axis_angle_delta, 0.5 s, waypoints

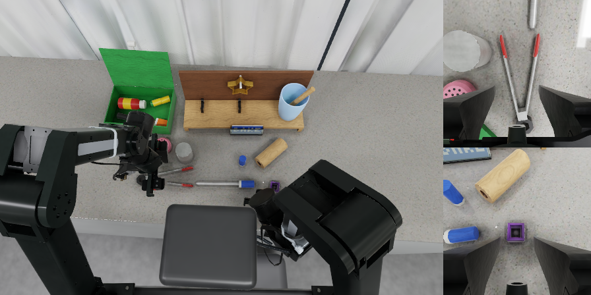R 269 -150 37, 63 -11 -77, -16 -99 1, 44. L 324 163 47, 0 -22 -98, -100 -1 0, 60. Camera 90 -10 814, 37 2 -93, 0 -100 -2

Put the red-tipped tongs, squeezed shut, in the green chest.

right position: 0.0 0.0 0.0; rotation: -0.56 -0.13 0.82 0.1; gripper: 4.4
left position: -0.6 -0.6 -1.0; rotation: 0.01 -0.01 1.00 2.0; gripper: 6.1
